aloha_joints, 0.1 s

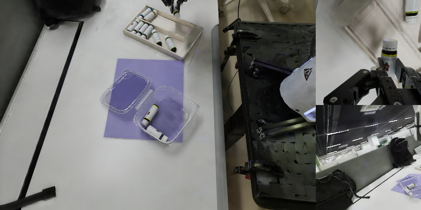R joints -27 28 -13 -127 10 154 21, 413 -362 93, -1 -3 -100, 94 35 -2, 22. Camera 422 350 668, 4 -44 -90, -100 -7 -1
[-0.466, 0.481, -0.223, -2.219, 0.180, 2.683, 0.370, 0.25]

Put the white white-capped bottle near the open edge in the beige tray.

[-0.509, 0.571, -0.164, -2.154, 0.222, 2.694, 0.321, 0.00]
